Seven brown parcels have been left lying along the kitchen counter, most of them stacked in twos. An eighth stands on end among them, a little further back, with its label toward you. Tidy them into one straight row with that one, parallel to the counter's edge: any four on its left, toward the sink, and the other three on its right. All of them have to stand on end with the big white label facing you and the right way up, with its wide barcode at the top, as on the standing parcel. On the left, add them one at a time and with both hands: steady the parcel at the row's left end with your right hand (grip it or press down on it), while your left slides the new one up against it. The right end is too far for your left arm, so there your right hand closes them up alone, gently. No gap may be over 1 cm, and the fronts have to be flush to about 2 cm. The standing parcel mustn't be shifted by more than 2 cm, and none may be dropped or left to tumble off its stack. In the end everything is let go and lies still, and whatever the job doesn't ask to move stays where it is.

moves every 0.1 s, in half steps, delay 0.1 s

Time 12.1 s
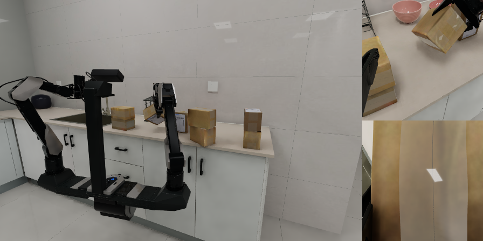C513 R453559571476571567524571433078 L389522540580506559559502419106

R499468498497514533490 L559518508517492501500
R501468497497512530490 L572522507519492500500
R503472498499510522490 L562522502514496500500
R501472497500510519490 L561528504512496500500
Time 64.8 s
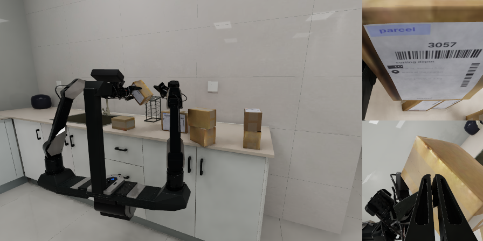C513 R450512579423470556515578561000 L422526582570505571559439446102

R545538550486520485500 L538514486506502510490
R549548549484520486500 L539522487506500513490
R550568558482524478500 L538530493510496520490
R542562549482520486500 L537518487507502512490
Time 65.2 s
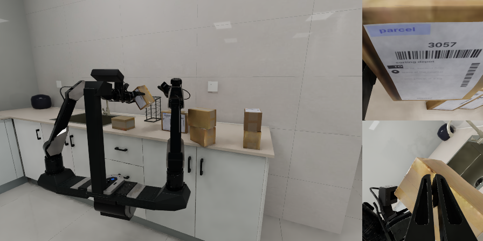C513 R457515586429482568534576556000 L425535584563513577572452449102

R542564549482520486500 L540524485503500512490
R543574558480524479500 L540530489506496517490
R537568548482520486500 L542518484505502511490
R536568546481518488500 L544526484503502512490
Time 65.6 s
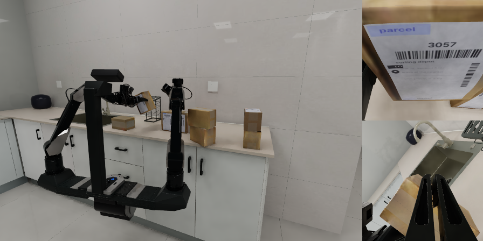C513 R463520593437492577549574547000 L429546585556522580581464454102

R538572550480522482500 L546530488506498517490
R534564543482518486500 L547520485505502511490
R527562533484514489500 L554528485504504514490
R528562530484514489500 L555530490504502518490
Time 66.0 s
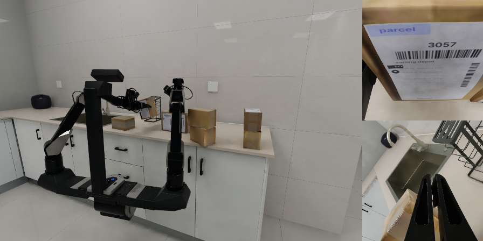C513 R467524598445502584560570538000 L432556587546529584589479459102

R525558525483512492500 L555522487505504511490
R517550520486508497500 L557526486506504513490
R512546516489504497500 L554528488507502515490
R513544513490502499500 L554518485505504509490
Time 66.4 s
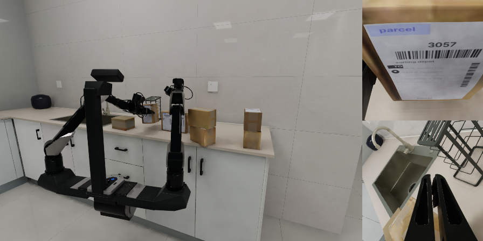C513 R469526600450506586565569533000 L438566588537534586592495462102

R513542513488502500500 L546516483503506505490
R512544512488502500500 L539508483503506501490
R510542513488502500500 L534504483503506498490
R510536508490502499500 L533494482504506495490
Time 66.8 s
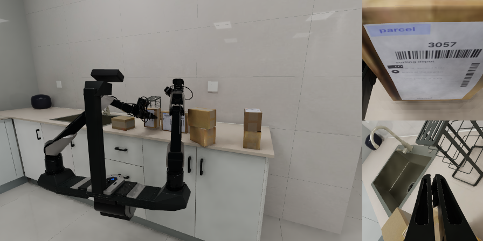C513 R469530601450509586565570530000 L441573589533537587593503463102

R508516505 L529490482503506493490
R504508502 L526494481502508492490
L526496481502508492490
L524500483500508493490
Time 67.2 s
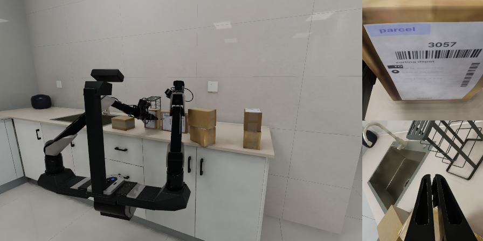C513 R470531602450510586565570529000 L442574589533535588593502464102

L524502483501508494490
L523508481501508494490
L523508481500508496490
L523504481498508497490
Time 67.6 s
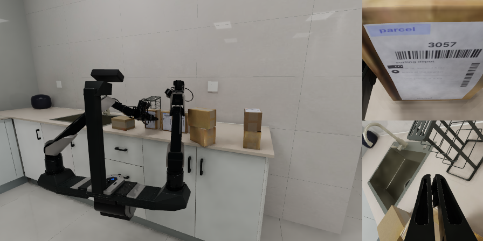C513 R470531602450510586565570529000 L442574589534533588593501464102

L523502481498508497490
L523500481498508497490
L523500481498508497490
L523502481498508497490
L522502482498508497490
L517502485499506498490
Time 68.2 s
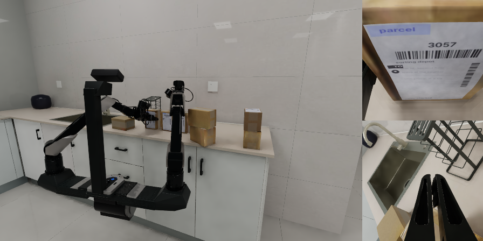C513 R470531602450510586565570529000 L444574588535533588593501462102

L509502492
L504502495
hold
hold
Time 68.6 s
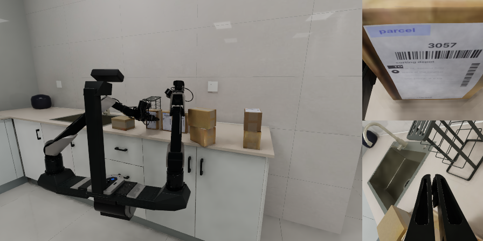C513 R470531602450510586565570529000 L445574587536533587592500461102

L502502499499502498514
hold
hold
L496490505
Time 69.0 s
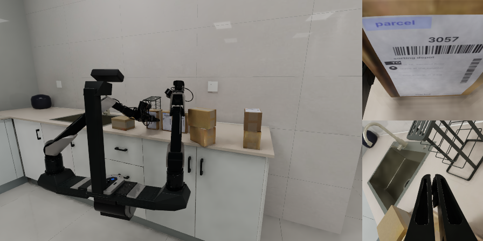C513 R470531602450510586565570529000 L446577586538535586591500460105

L494484506
L496486505
R502504487496504493500 L490470487
R503508475492508484500 L482456471
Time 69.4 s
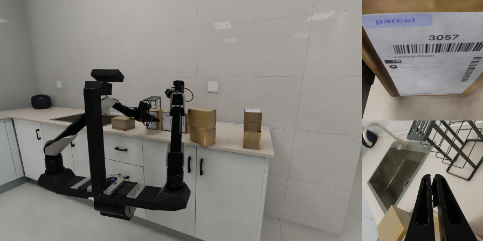C513 R471533602452512587567569527000 L445575586537535586592500460105

R500508455490508476500 L480442456
R496504441490508469500 L481438451
R495508439491506466500 L480452456499502503460
R496512444491506466500 L481462462501506506460
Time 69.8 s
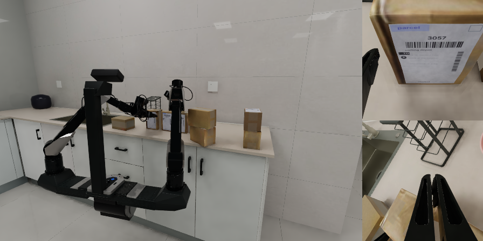C513 R473537593463528588582554518000 L441564577538534586592500460092

R500520451491508466500 L472472470503514512460
R500524455492508465500 L466476472503520517460
R502526461492508465500 L454482486504524521460
R503528463491510466500 L447484502504524526460
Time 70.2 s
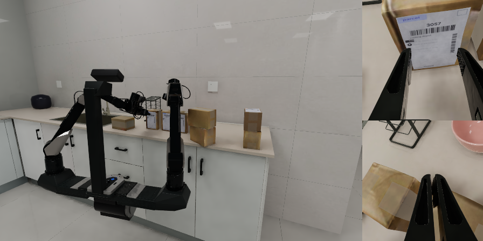C513 R475543586479541588595531509000 L436560571546537581584512447028

R504530469492512468500 L440496528505522527472
R504530472493514469500 L439504542506522529488
R503524479493512474500 L440514556509518530500
R500518486495510477500 L444518558509516530500
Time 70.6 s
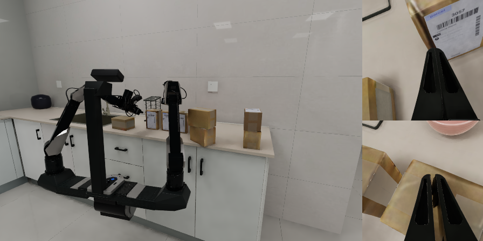C513 R477550581498550587600509497000 L426560577551542575569532435000

R499516491499508484500 L462526556509518530500
R495520491499504491500 L478532556509518530500
R494526494 L499544552508522528500
R495528496 L515552547506524525500
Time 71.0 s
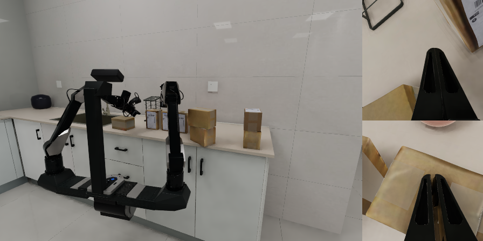C513 R478554580506550586600500492000 L422565586552548570549550429000

R498520497 L510536531502514515500
R497518495 L510534524500512512500
R497522495 L515528521502514511500
R497526495 L516530523501512509500
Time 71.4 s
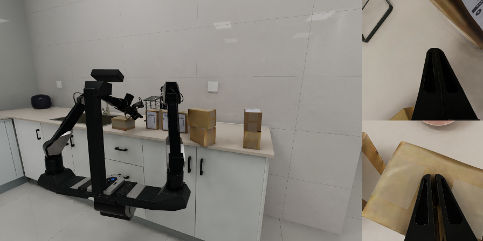C513 R478556580506548588600501492000 L426573592555553564534556425000

R497528495 L513534518501512509500
R497528495494500499500 L506518513500506504500
R497528495493500500500 L503512512499504503500
R495526496492498498500 L505510511499506503500
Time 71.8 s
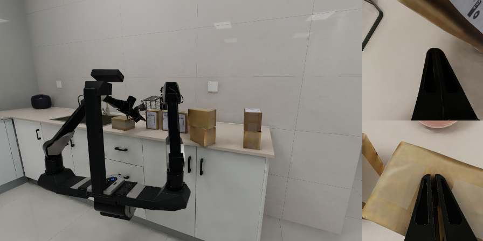C513 R478556581507546588600501492000 L428577593556555561528557423000

R494526494492498498500 L503514512502506503500
R494526494493498500500 L502518511500506504500
R494526494491498501500 L504518510500506504500
R497526495493498500500 L504514510
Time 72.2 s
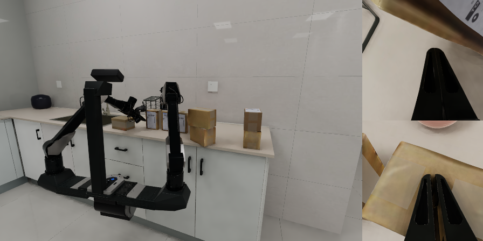C513 R478556580507546588600501492000 L429579594558556559523558422000

R495524496493498500500 L503512508499504503500
R497522495493498500500 L500508507
R496524498493498500500 L497502507
R496522498493498500500 L496500505
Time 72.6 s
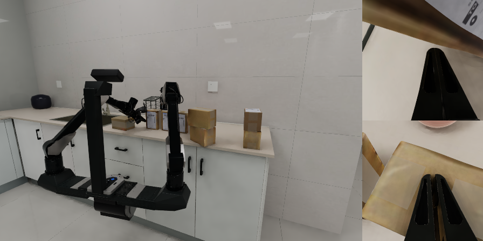C513 R478556580507546588600501492000 L430581595558557558521558421000

R498522497493498500500 L495500503
R496522498493498500500 L496500505
R496522498493500500500 L496500505
R496522498493500500500
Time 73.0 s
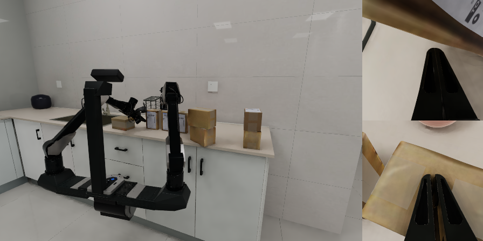C513 R478556580507547588600501492000 L429581595558557558521558422000

R496522498493498500500
R496522498494498499500
R496522498494498499500
R496520498493498500500
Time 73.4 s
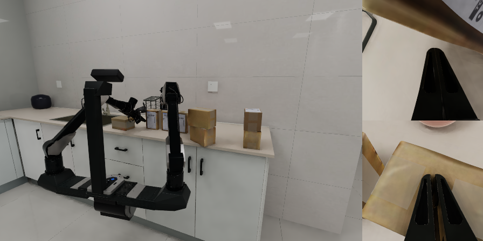C513 R478556580507546588600501492000 L429581595558557558521558422000

R498522497493498500500
R498522497493500500500
R496522498
R496522498 L516500495
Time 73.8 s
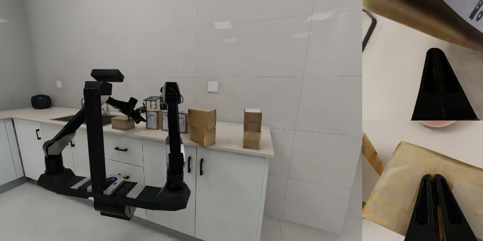C513 R478556580507547588600501492000 L429581595558557558521558422000

R498522497 L531500493
R496520498 L541500491
R496520498 L546500490
R496520498 L539500495
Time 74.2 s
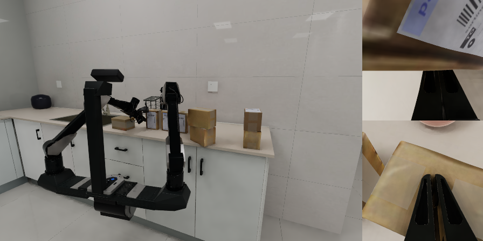C513 R478556580507547588600501492000 L434581595558557558521558422000

R496522498 L535500495
R496522498 L529500494
R496522498 L522498494
R496520498 L519498493
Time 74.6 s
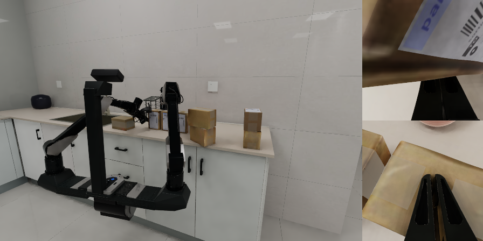C513 R478556580507547588600501492000 L439581595558557558521558422000

R496520498 L520498495
R496522498 L523498495
R496522498 L523500495
R496522498 L520500495
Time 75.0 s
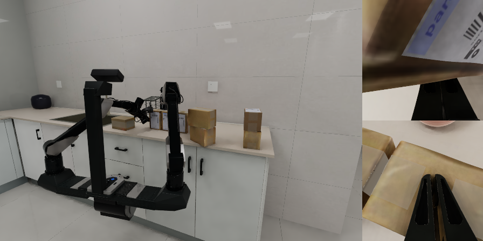C513 R478556580507547588600501492000 L441581595558557558521558422000

R496522498 L515500493
R496520498 L510498494
R496520498 L507498493
R496522498 L507498493
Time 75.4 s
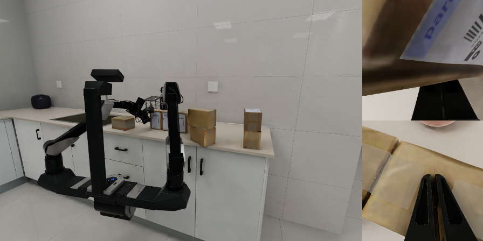C513 R478556580507547588600501492000 L442581595558557558521559422000

R496522498 L507498493
R496522498 L507498493
R496520498 L506498494
R496520498 L504498495
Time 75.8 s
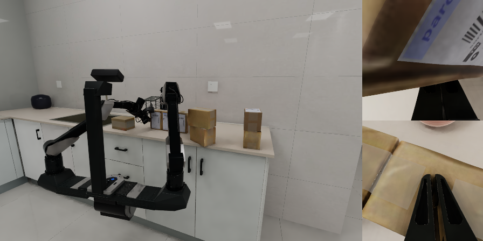C513 R478556580507547588600501492000 L443581595557557558521559422000

R496522498 L504500495
R496522498 L502502496
R496522498 L502500496
R496522498 L503500498
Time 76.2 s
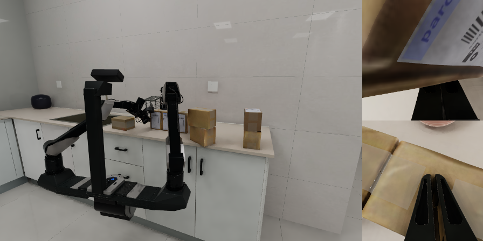C513 R478556580507547588600501492000 L443581595557557558521559422000

R496520498 L503500498
R496520498
R496522498
R496522498
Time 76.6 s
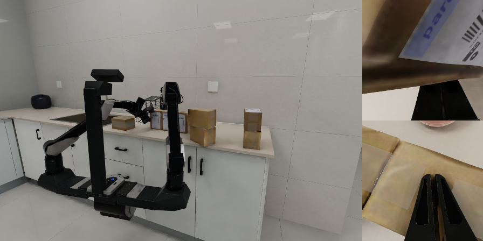C513 R478556580507547588600501492000 L443581595558557558521559422000

R496522498
R496496498 L489500502
R496472498 L476498508
R490458495500496500500 L460490496
R482446497510494501500 L450476491
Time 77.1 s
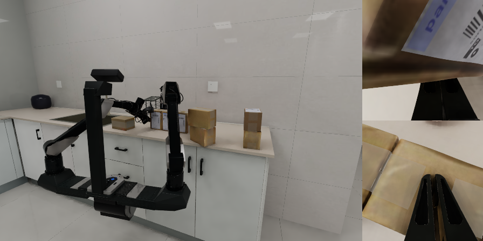C513 R478556579507552585600499492000 L441582593559558556520557420000

R461438491521490503500 L442458482502494499500
R442432482526484505500 L435448479501494497500
R454434483526488505500 L448462488
R454436483526486505500 L449462489494492494500
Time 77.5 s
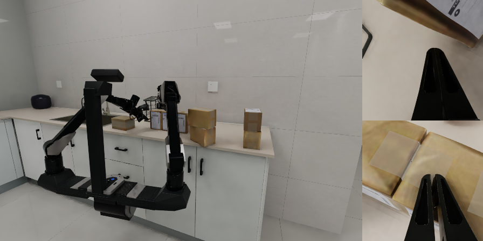C513 R468554576499549587600500501000 L433573587560557556520557420000

R443442481529482505500 L446462484487490487500
R431448477529478505500 L439454481487490487500
R431458477525478506500 L440446479491488485500
R436468481521478508500 L442450475491488485500
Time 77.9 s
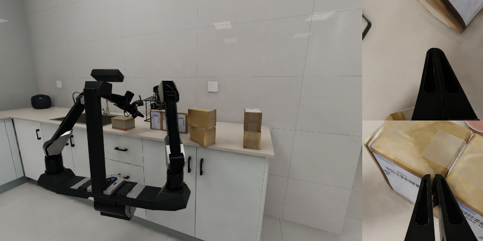C513 R456554573485540590599501516000 L426566580564556552528546416000

R435476482520476509500 L443454472491490485500
R460468489518486506500 L458470489495490491500
R462474488516486507540 L458468486496488490500
R451480486518480510540 L455464476493486485500
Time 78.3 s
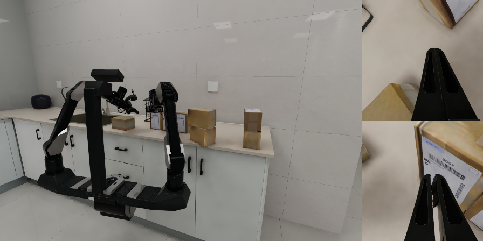C513 R446557569472537589596503529011 L420560574567554552536538415000

R441490480516478511540 L449454468493486485500
R442494482516476511540 L451440467497486480500
R441494485517474513540 L456442466496484479500
R451490490517480513540 L462450469497484480500
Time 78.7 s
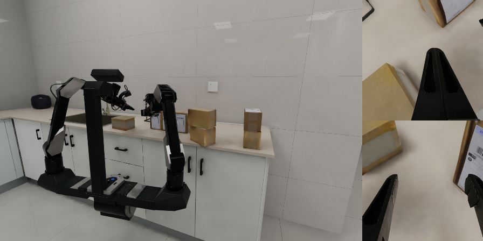C513 R434563565454532583588507547075 L413550566569548554547527416000

R448492499519478512531 L466450464496488479540
R440492509523472511516 L466452460495492473540
R454488512520480509505 L470462471496494479540
R457492526521484508500 L470466474500496481540
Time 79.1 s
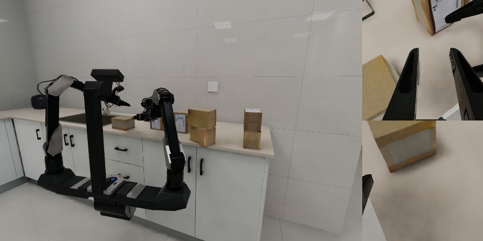C513 R423570564439525575579509561105 L408541558574538555554515417043

R451488539527482509500 L471464468501496476540
R455486542526484508500 L469464470502496477540
R465490535522488505500 L470464471506498480531
R475478532523492507500 L474468476506498482517
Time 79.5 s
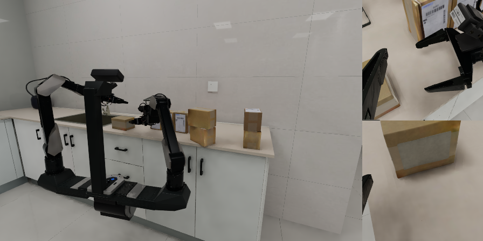C513 R415576569430518569570504571106 L404535551579526555555507417100

R480472529523494507500 L476476480505496485505
R486470523520494506500 L479476485505496485500
R493462519518498506500 L483486492504496491500
R500454514516500507500 L483488496503496493500
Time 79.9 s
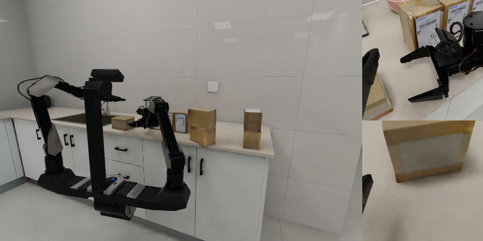C513 R411579572426515566566501575106 L402531546582517555555503417105

R502448511516502507500 L485488498503496493500
R503448508513502506500 L483486496503496493500
R504448510513502506500 L485488498503496493500
R504446510515502505500 L486488497503496493500
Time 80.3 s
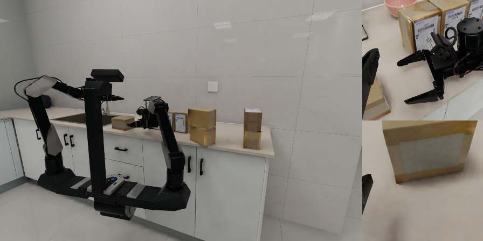C513 R411579572426514565566501575106 L400529544582513555555502417105

R505448509515502505500 L486488497504496495500
R506460506510502505500 L487490498504496495500
R505472504507502503500 L489494502
R501486502 L491498505
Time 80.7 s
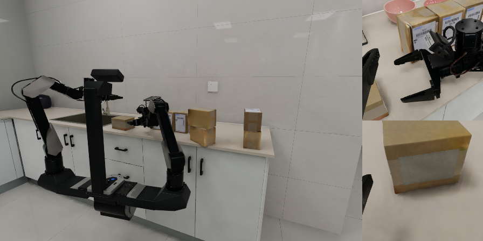C513 R411574573426510566566499575106 L400528543583509555555501417105

R501494502 L491498508
L491496508
L492498510
L493498507
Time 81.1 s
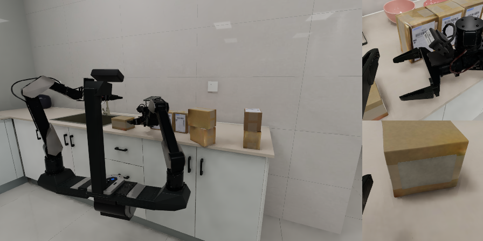C513 R411573573426509566566498575106 L399527543583509555555501417105

L494500506
L496500505
hold
hold
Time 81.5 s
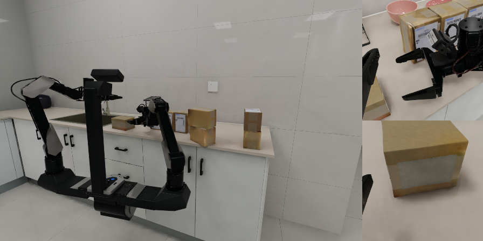C513 R411573573426509566567498575106 L399527543582509556556502417105

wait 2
R486518508
R473534517
R464546518
R459548514
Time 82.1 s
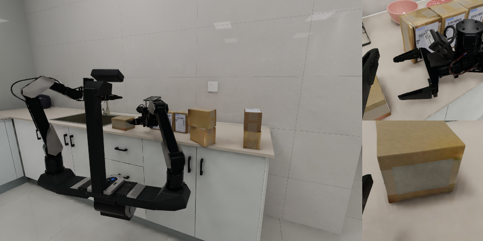C513 R408576577427508567568497574106 L399527543582509556556502417105

R457530515
R457518517
R468512517
R481510519
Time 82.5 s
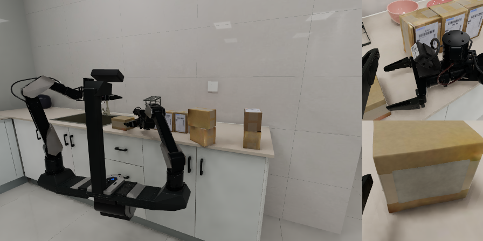C513 R402578580426508567567497574106 L399527543582509556556502417105

R494510518
R500510514
R504510514
R505510511498498501500
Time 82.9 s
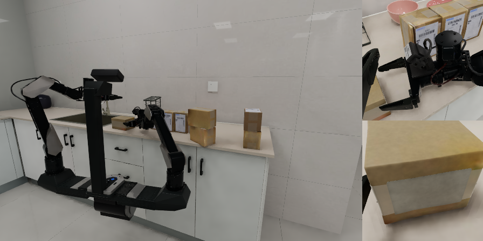C513 R401578583426508567567497574106 L399527543582509556556502417105

R502510511498494501500
R500510507497490499500
R497510507497488499500
R497510507497488499500
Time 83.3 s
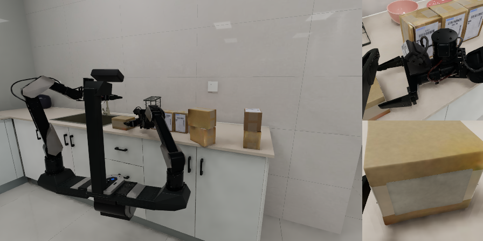C513 R401579584422508562563499578106 L399527543582509556556502417105

R494508506497486499500
R493510507497486499500
R489510509498486501500
R487512510498484501500
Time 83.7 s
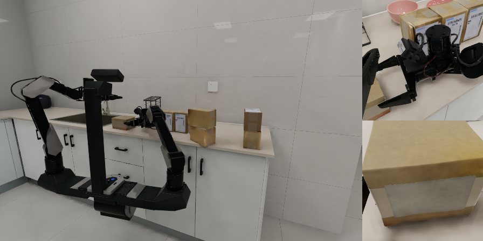C513 R399579586417508555555500584106 L399527543582509556556502417105

R484512508497488499500
R485512507499492498500
R482510502500494500500
R482512502498494501500
